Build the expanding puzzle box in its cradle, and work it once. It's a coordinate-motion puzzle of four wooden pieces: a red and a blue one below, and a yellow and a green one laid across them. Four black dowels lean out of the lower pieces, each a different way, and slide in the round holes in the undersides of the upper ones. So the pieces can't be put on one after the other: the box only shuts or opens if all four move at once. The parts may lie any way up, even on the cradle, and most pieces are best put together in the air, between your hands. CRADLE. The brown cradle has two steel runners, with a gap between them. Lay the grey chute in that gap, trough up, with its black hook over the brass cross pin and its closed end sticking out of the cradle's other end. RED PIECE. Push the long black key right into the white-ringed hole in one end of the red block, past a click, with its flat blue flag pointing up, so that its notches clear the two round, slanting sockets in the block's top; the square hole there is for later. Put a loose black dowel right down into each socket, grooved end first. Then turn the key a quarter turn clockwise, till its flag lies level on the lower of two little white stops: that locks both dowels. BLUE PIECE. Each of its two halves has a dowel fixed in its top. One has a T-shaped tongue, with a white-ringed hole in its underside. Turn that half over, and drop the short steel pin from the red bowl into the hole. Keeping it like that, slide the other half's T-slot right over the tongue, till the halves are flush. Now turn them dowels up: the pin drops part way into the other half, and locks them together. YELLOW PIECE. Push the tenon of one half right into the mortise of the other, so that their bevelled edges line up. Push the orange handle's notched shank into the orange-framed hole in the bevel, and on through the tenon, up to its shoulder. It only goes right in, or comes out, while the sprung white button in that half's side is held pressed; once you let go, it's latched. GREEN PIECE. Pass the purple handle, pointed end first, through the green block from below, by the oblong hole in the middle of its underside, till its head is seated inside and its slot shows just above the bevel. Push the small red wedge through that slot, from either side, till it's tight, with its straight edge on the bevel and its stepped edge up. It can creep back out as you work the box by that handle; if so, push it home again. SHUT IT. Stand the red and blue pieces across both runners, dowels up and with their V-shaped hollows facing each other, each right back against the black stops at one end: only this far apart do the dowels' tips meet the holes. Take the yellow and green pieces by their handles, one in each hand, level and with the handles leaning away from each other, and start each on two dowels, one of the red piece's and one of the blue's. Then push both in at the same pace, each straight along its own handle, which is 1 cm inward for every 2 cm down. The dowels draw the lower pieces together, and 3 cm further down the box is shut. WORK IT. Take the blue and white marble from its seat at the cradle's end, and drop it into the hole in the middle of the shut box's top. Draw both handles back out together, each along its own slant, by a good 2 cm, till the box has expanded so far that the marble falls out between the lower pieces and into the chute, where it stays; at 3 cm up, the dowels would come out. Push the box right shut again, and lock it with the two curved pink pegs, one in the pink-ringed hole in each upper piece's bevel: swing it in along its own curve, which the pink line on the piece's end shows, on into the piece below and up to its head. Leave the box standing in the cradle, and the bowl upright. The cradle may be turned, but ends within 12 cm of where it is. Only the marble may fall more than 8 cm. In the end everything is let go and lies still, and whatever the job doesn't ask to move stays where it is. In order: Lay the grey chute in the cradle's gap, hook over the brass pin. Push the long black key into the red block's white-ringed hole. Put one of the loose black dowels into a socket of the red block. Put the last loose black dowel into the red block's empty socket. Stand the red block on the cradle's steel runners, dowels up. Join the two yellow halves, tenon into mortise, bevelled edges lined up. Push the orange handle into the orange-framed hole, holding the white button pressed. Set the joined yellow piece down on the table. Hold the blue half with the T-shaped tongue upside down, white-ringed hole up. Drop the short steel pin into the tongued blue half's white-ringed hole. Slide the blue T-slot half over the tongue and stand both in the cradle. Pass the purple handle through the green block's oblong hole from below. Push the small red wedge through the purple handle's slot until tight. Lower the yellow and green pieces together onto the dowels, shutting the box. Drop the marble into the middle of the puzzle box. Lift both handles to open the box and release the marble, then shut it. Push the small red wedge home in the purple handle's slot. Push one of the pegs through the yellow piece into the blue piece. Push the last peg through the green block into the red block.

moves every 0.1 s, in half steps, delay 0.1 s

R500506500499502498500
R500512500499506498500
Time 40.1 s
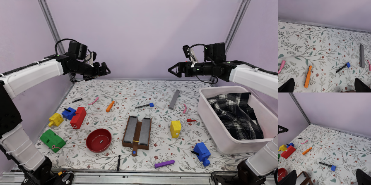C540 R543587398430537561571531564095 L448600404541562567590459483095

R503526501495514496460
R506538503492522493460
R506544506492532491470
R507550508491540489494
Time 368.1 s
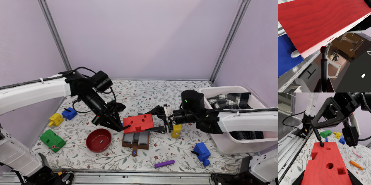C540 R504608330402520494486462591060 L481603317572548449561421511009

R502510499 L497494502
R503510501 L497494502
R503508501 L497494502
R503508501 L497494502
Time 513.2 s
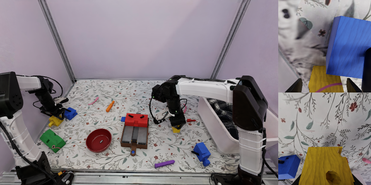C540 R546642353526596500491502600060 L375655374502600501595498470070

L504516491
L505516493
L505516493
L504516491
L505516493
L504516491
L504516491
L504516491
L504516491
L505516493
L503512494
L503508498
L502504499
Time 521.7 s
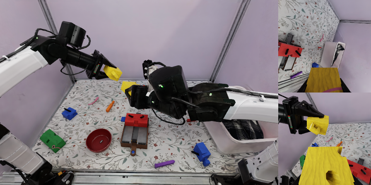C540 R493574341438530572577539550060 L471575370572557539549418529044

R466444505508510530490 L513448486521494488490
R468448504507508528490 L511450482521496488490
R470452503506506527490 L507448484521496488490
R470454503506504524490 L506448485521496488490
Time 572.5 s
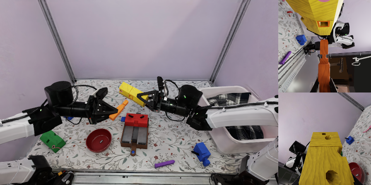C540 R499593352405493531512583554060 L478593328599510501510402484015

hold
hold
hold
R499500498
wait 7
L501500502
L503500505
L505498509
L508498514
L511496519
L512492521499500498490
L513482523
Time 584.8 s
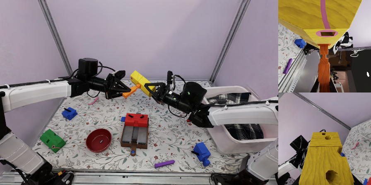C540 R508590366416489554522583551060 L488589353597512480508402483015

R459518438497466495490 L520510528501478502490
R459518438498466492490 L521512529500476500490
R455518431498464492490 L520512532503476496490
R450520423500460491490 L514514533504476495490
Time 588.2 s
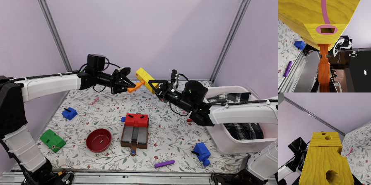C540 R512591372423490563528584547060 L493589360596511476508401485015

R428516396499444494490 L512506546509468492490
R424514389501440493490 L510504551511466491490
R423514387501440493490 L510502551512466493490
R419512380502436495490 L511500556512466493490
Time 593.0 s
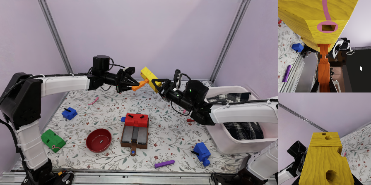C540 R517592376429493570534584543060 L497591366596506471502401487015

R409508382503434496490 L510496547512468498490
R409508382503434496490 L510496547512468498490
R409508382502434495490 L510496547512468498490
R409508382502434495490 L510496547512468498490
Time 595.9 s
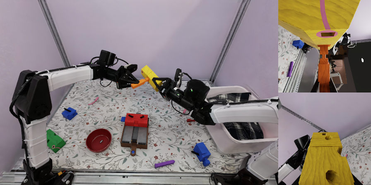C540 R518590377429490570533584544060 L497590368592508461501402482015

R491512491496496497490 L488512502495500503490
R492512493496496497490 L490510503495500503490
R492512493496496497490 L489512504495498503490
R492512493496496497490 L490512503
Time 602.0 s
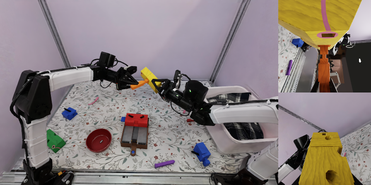C540 R517592376430493571533585541060 L496592368591507460502401486015

R489582497485496477490 L512448473518514483490
R489586497482496476490 L511444471520514482490
R489592497481496474490 L510440469520516482490
R489592497481496474490 L510440469520516482490
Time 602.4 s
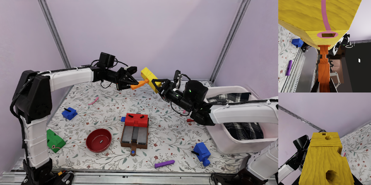C540 R517593377430493571534585541060 L496592369592506460501401487015

R488592495481496474490 L509440467520516482490
R489592497481496474490 L509440467520516482490
R488592495481496474490 L509440467520516482490
R489592497481496474490 L511440466520516482490
R489592497481496474490 L511440466520516482490
R488592495481496474490 L509440467520516482490
R488592495481496474490 L509440467520516482490
R488592495481496474490 L509440467520516482490
R488592495481496474490 L511440466522516481490
R489592497481496474490 L509440467522516481490
R498564505488502482490 L508452470513514486490
R508536514493508488490 L508464473506512490490
R511524519498510492490 L506468474505512493490
R521496525502516499490 L504480475498512497490
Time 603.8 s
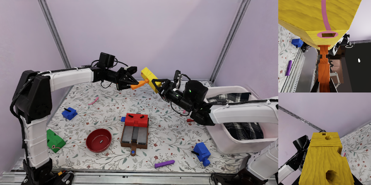C540 R517593377430493571534585541060 L496592369592506460501401487015

R531468531509522509490 L504490475491510500490
R536454532513524511490 L504492475488510502490
R538440531516524516490 L506500478485508506490
R538424527520522519490 L505508481482506508490
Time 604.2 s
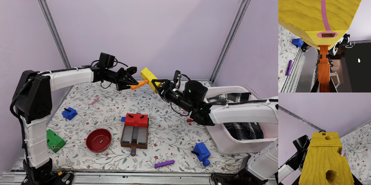C540 R517593377430494571534585541060 L496592369592506460501401487015

R538408522524520523490 L506516483479504512490
R538392518527520528490 L508526486476502514490
R525394509528514526490 L511528487478502514490
R516398500528506526490 L516530488483500514490
R506400490527500524490 L518532492484498516490
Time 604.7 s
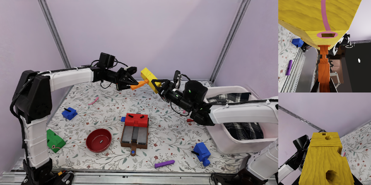C540 R517593377430494571534585541060 L496592369592507460501401487015

R496400481529496523490 L520534495486498517490
R499406487526498522490 L522530490487500514490
R502412492525498520490 L522526486486502512490
R503418496524500519490 L523524480485506511490
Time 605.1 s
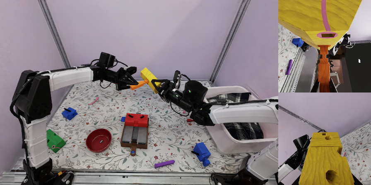C540 R517593376430494571534585541060 L496592368592507460502401487015

R503424496521500518490 L526520476486508508490
R501424493521498518490 L519522489487502510490
R496426489520496516490 L514524501490498510490
R496426489520496516490 L514524501490498510490
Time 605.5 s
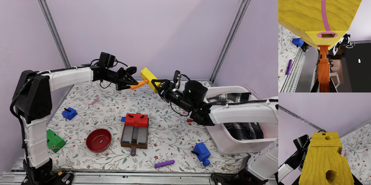C540 R517593376430494571534585541060 L496592368592507460502401487015

R495428487520496516490 L515524506492496511490
R493430483520494516490 L511526512492494511490
R493430483520494516490 L511526515492492511490
R495432487519496514490 L514524508492494511490
R497432490519496514490 L518522504492496511490
R498434492519498514490 L518520499493498508490
R499436494519498514490 L520518495493500508490
R499438494518498513490 L520516491492502507490
R499438494518498513490 L520516491492502507490
R499438494518498513490 L520516491492502507490
R499438494518498513490 L520516491492502507490
R499438494518498513490 L520516491492502507490
R499438494518498513490 L520516491492502507490
R499438494518498513490 L520516491492502507490
R499438494518498513490 L520516491492502507490
R499440494518498513490 L520516491492502507490
R496456493512498509490 L513512495494500506490
R492470491508496507490 L506508499496500505490
R492486491504496503490 L501504502498498501490
R490498490500496500490 L497502502
R490498490 L497500502
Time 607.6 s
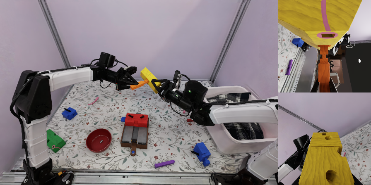C540 R517593376430494571534585541060 L496592368592507460502401487015

R492496491 L493500499
R492496491 L489500497
R492496491 L483500494
R493496492 L478500489
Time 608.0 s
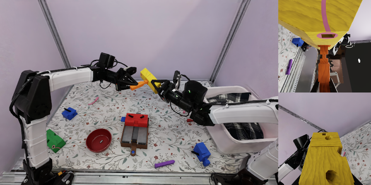C540 R517593376430494571534585541060 L495592368591507460502401487015

R494496494 L482500492
R498496497 L480500493
R501496502 L479500496
R504494503 L479500496
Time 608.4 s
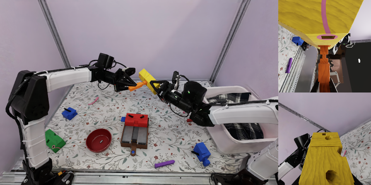C540 R515593374428494569533585542060 L494592366591507460502401487015

R505494504 L477500497
R508494507 L476500495
R509494509 L477500497
R510494510 L478500498
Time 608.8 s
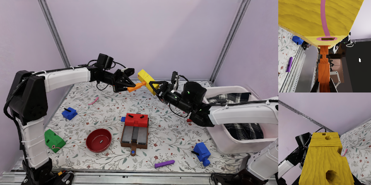C540 R514593373426494567532585543060 L493593365591507460502401486015

R514494513501508502490 L480500502
R515494515501508502490 L481500504
R516494516501508502490 L483500503
R516494516501510502490 L484498504497496502490
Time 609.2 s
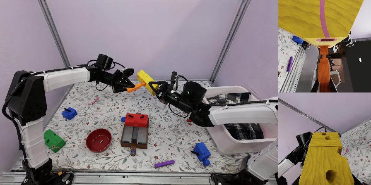C540 R513593373425494566532585543060 L492593364591507460502401485015

R516494516501510502490 L484498504497496502490
R517494518501510502490 L485498506497496502490
R517494518501510502490 L485498506497496502490
R517494518501510502490 L485498506497496502490
R517494518501510502490 L485498506497496502490
R517494518501510502490 L485498506495496503490
R517494518501510502490 L485498506495496503490
R517494518501510502490 L485498506495496503490
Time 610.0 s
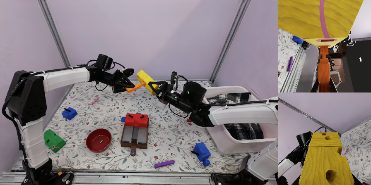C540 R513593373425494566532585543060 L492593364591507460501401485015

R517494518501510502490 L485498506495496503490
R513500516500508500490 L489496501497498502490
R510506513499506498490 L494492497498500501490
R506512510496504497490 L497490495500500500490
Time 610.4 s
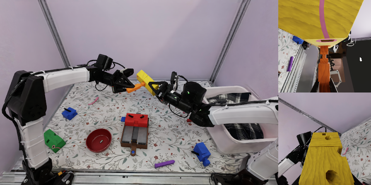C540 R513594373425494566531585543060 L492593364591507460501401485015

R504518507495504496490 L500488491501502497490
R501522506494502494490 L501486490
R499528503493500492490 L505482488504504495490
R497530504493500492490 L507482487504504495490
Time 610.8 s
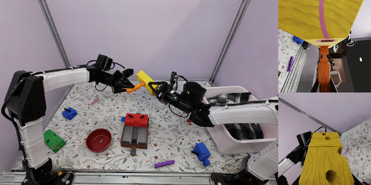C540 R513594372425494566531585543060 L492593364591507460501401485015

R496534500491498491490 L507480484506506494490
R492538498490498490490 L509478483508506493490
R492542498490496490490 L511476482508508493490
R492542498490496490490 L511476482508508493490
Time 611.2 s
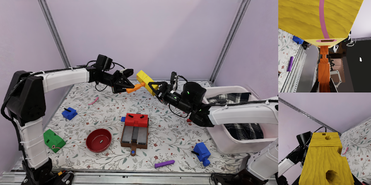C540 R513594372425495566531585543060 L492593364591507460501401485015

R492542498490496490490 L511476482508508493490
R492540498490496490490 L511476482508508493490
R492542498490496490490 L511476482508508493490
R492540498490496490490 L511476482508508493490
R492538498491496489490 L511474482509508492490
R492538498491498489490 L511474482509508492490
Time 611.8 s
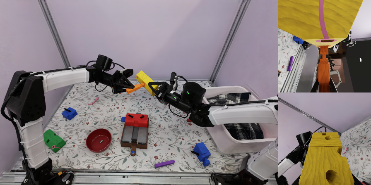C540 R513594372425495565531585543060 L491594364591508460502401485015

R492538498491498489490 L511474482509508492490
R492536498491498489490 L511474482509508492490
R492536498491498489490 L511474482509508492490
R492536498491498489490 L511474482509508492490
R492536498491498489490 L511474482509508492490
R494536497491498489490 L508474486508506493490
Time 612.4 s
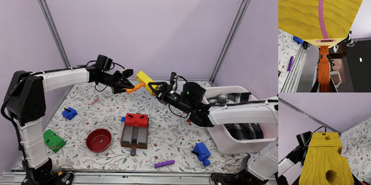C540 R513594372424495565531585543060 L491594364591508460502401485015

R495536498491498489490 L509474488508506493490
R495536498491498489490 L509476488508506493490
R495536498491498489490 L509474488508506493490
R495536498491498489490 L509474488508506493490
R495536498491498489490 L509474488508506493490
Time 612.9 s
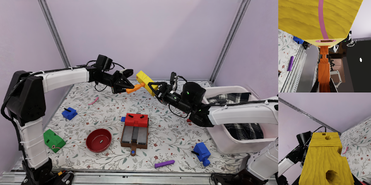C540 R513594372424495565531585543060 L491594364591508460502401485015

R495534498491498489490 L509474488509506492490
R495532498492498491490 L509474488509506491490
R495528498492498491490 L509472488510508490490
R496528500493498492490 L508470486512508489490
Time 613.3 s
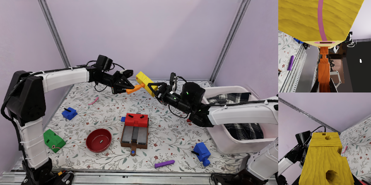C540 R512595372424496565532585542060 L491594364592509461504401487015

R496528500493498492490 L508470486512508489490
R495526498493498492490 L508470486512508489490
R496526497493498492490 L508470486514508488490
R496526497493498492490 L508470486514508488490
R496526497493498492490 L508470486514508488490
R497526499493498492490 L508470486514508488490
R496526497493498492490 L508470486514508488490
R496526497493498492490 L508470486514508488490
R496526497493498492490 L507470487512508489490
R500524500493498492490 L507472487512508489490
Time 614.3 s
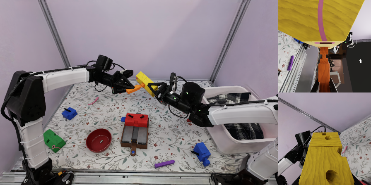C540 R512595372424496565532585542060 L491594364592509461504401487015

R502524499493498492490 L507472487512508489490
R502524499493498492490 L507470487512508489490
R503524498493498492490 L507470487512508489490
R503524498493498492490 L507472487512508489490
R503524498493498492490 L507472487512508489490
R504522495493498492490 L507472487512508489490
R504522495493498492490 L507470487512508489490
R504522495493498492490 L507472487512508489490
R506524494493498492490 L507472487512508489490
R506524494493498492490 L507472487510508490490
R508524493493498492490 L507472487510508490490
R508524493493498492490 L507472487509508491490
R509524492493498492490 L505472488509508491490
R508526493493498492490 L505474488509508491490
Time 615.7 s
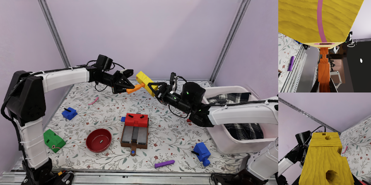C540 R512595372424496565532585542060 L492594364592509461503401485015

R508528493492498491490 L505476488507508492490
R506530494492498491490 L505478488507508492490
R506532494492498491490 L503478489505506493490
R506532494492498491490 L503480489505506493490
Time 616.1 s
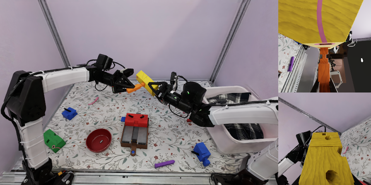C540 R513594372424495565531585543060 L492593364591509460503401484015

R506534494492498491490 L503480489505506493490
R507534496492498491490 L503480489505506493490
R507532496492498491490 L503480489505506493490
R506532494490498490490 L503484494503504494490
R506532494489498488490 L501488497503502496490
R506532494489498488490 L500492500501500497490
R506534494488498486490 L501498502500498500490
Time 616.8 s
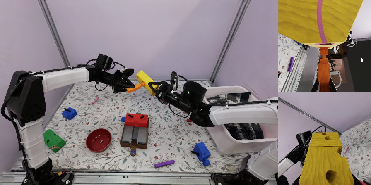C540 R513593372424495565531585543060 L492593364591509460502401484015

R502534492486498487490 L503498501
R499534489486496487490 L504498500
R495536487489494488490
R491536484491492489490
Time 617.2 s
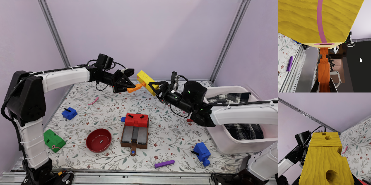C540 R513594372425496566532585542060 L493593364591509460503401486015

R487536480492490491490 L504498503506500499490
R485536477495488491490 L504498503506500499490
R481536474492488491490 L505496502506500499490
R479536471491486489490 L506496503
